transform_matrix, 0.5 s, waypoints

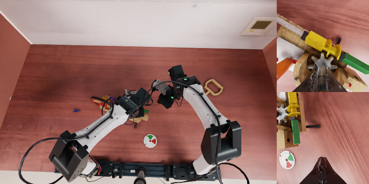R 325 -75 131, -3 45 -89, 84 -47 -26, 0. L 272 54 116, 24 -2 -97, 15 -99 6, 9. Camera 47 17 934, 38 2 -93, 4 -100 -1
right matrix: 0.536 0.844 -0.025 0.325 0.758 -0.468 0.454 -0.075 0.371 -0.262 -0.891 0.131; gripper: 0.000
left matrix: 0.960 0.149 0.238 0.272 0.159 -0.987 -0.023 0.054 0.231 0.060 -0.971 0.116; gripper: 0.009

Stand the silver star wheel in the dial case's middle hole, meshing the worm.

right matrix: 0.534 0.845 -0.026 0.325 0.760 -0.466 0.454 -0.075 0.371 -0.262 -0.891 0.131
left matrix: 0.957 0.149 0.249 0.273 0.162 -0.986 -0.031 0.053 0.241 0.070 -0.968 0.114; gripper: 0.000
